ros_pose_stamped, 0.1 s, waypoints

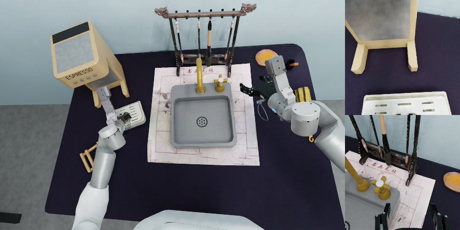R 530 -176 190, 76 33 -56, 41 -91 1, 72. L 439 382 55, 59 26 -76, 39 -92 0, 13. Camera 156 -4 860, 33 17 -93, 7 -99 -16
right_pose: {position: {x: 0.5300, y: -0.1763, z: 0.1895}, orientation: {x: -0.864, y: -0.185, z: -0.459, w: 0.095}}
right_gripper: {position: 0.0717}
left_pose: {position: {x: 0.4387, y: 0.3821, z: 0.0545}, orientation: {x: -0.920, y: -0.188, z: -0.337, w: 0.071}}
left_gripper: {position: 0.0133}

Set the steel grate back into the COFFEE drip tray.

right_pose: {position: {x: 0.5307, y: -0.1775, z: 0.1893}, orientation: {x: -0.864, y: -0.185, z: -0.458, w: 0.096}}
right_gripper: {position: 0.0724}
left_pose: {position: {x: 0.4465, y: 0.3846, z: 0.0485}, orientation: {x: -0.921, y: -0.187, z: -0.335, w: 0.070}}
left_gripper: {position: 0.0087}
